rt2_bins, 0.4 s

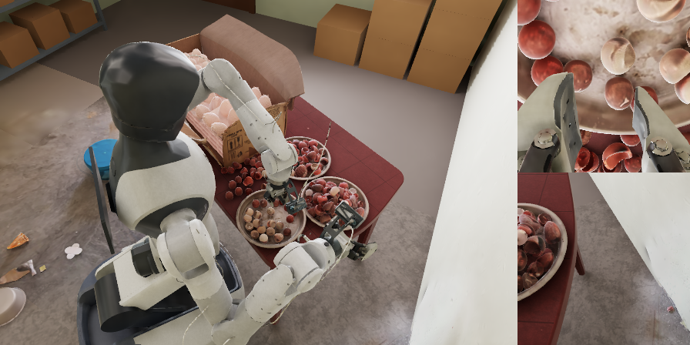R 458 -344 288, 93 25 -27, 26 -97 -3, 126. L 353 -35 87, 0 1 -100, -99 -15 0, 32. Camera 3 -717 1123, 25 61 -75, 93 -38 0

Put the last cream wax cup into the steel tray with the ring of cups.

0 128 128 128 128 128 128 0 130 165 129 138 132 47 190
